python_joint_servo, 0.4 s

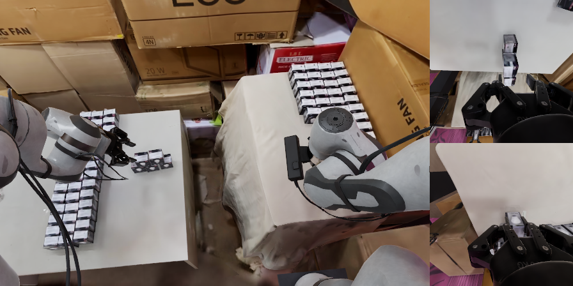R joints -135 8 125 -162 -41 152 124, 352 -369 274, -1 -21 -98, 100 -9 1, 32. L joints 18 37 -17 -125 -48 153 136, 525 243 153, 4 -50 -86, 100 7 1, 59. Camera 71 -22 1136, 43 -4 -90, -8 -100 0
right.servo_j([-2.361, 0.136, 2.181, -2.822, -0.716, 2.655, 2.164])
right.gripper.move(0.032)
left.servo_j([0.316, 0.652, -0.293, -2.179, -0.832, 2.666, 2.376])
left.gripper.move(0.059)

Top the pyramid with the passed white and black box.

right.servo_j([-2.208, 0.203, 2.262, -2.812, -0.724, 2.587, 2.065])
right.gripper.move(0.000)
left.servo_j([0.231, 0.481, -0.279, -2.191, -0.658, 2.474, 2.277])
left.gripper.move(0.060)
